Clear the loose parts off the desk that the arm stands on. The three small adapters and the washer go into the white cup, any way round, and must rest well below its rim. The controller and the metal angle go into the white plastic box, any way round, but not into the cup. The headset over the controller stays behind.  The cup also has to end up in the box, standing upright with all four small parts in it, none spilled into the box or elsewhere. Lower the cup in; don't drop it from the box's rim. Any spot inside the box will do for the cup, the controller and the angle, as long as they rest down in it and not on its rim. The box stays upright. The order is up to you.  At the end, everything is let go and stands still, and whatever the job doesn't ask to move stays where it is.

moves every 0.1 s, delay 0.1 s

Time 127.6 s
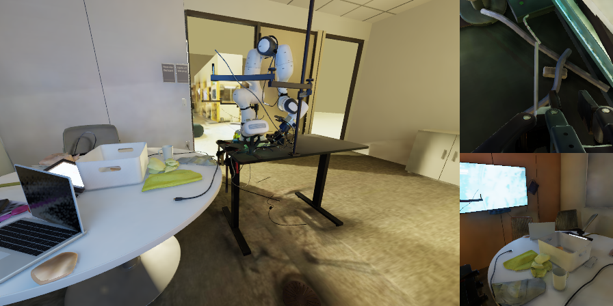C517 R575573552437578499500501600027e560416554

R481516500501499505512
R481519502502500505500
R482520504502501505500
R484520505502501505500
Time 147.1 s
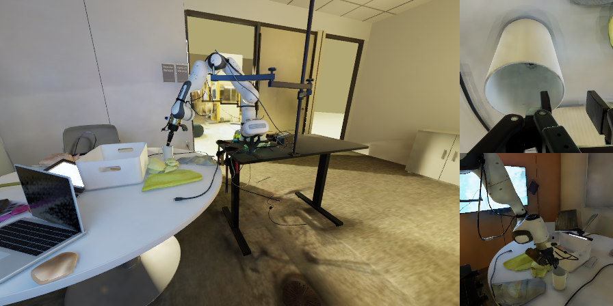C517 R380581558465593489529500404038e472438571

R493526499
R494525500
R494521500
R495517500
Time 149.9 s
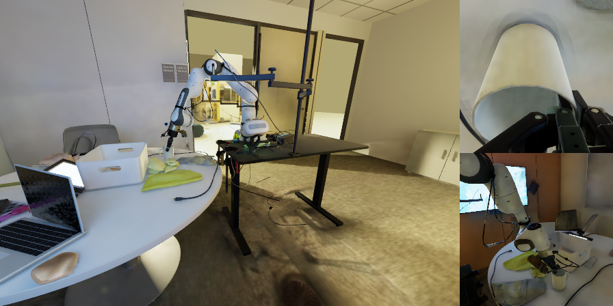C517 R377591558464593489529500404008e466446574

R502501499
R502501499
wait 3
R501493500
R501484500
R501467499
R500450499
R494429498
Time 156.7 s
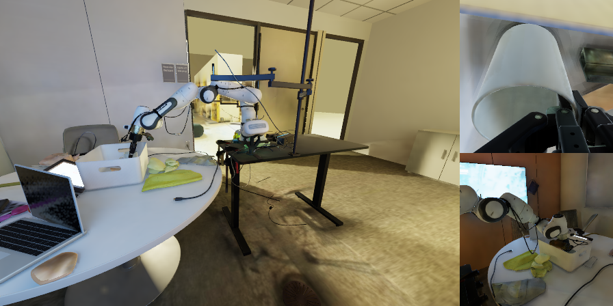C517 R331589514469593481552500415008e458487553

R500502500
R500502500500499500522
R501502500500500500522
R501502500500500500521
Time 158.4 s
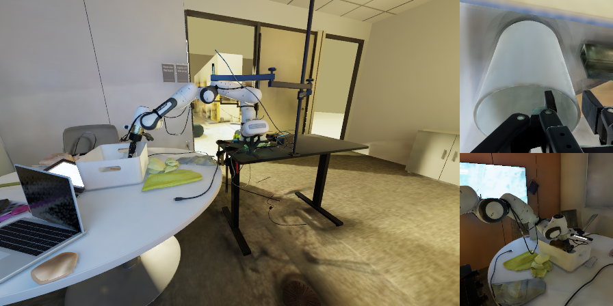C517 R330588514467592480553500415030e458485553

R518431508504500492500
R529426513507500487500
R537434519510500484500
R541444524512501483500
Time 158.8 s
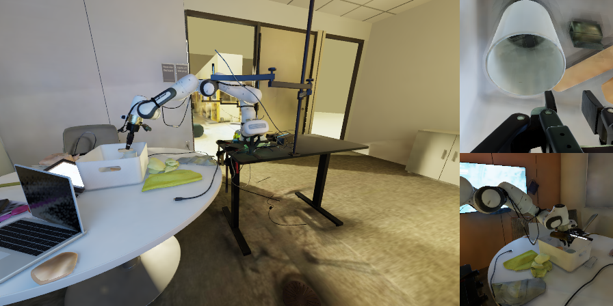C517 R332568514473594481554498416030e459473553

R539461524512502485500
R534473522511503487500
R525486518509503491500
R517494514507503495500
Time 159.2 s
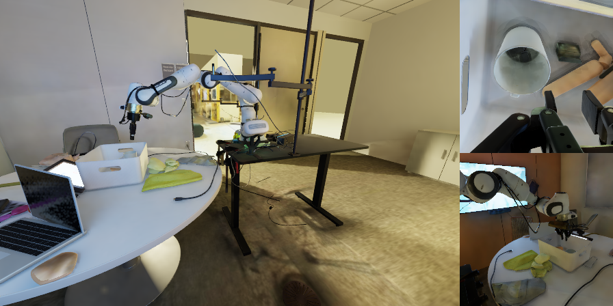C517 R339557518485598486555497417030e462463553

R512497512506503497500
R510498511506503497500
R508496510506503498500
R507495510505504498500
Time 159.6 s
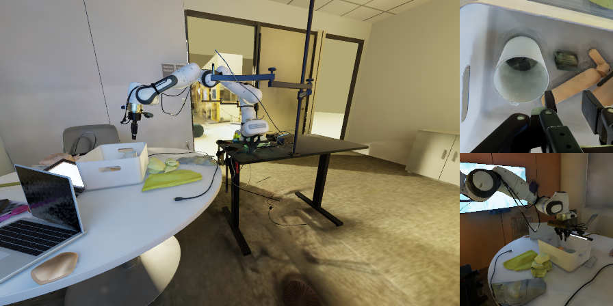C517 R341558519486598488555498416030e463462553

R506495507504503499500
R505496505503502499500
R504498503
R502499501
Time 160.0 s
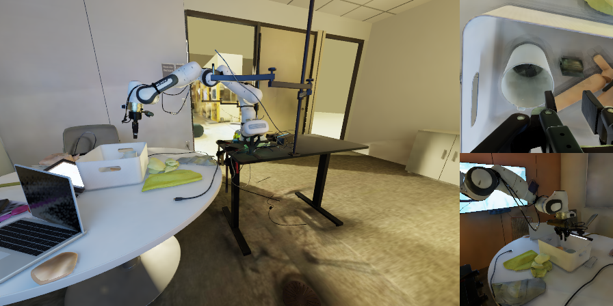C517 R342557521487599493553500415030e463461552

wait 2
R499502499
R498501499
R498501499
R498501499
R498501499
R498501499
R498501499
R498501499
R498501499
R498501499
R498501499
R498501499
R498501499
R498501499
R498501499
R498501499
R498500499
R498500499
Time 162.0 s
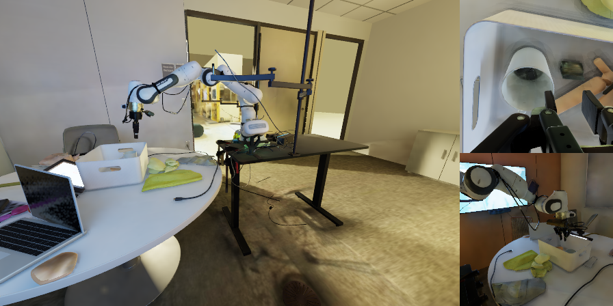C517 R343557521488599493552501415030e464460552

R498500499
hold
hold
hold
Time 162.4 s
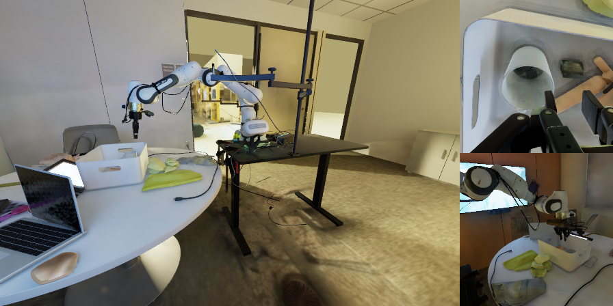C517 R343557521487599493553501415030e464460552

hold
hold
hold
hold
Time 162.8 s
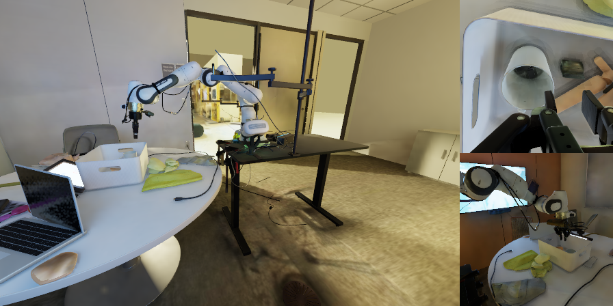C517 R342557521487599493553501415030e463461552

done
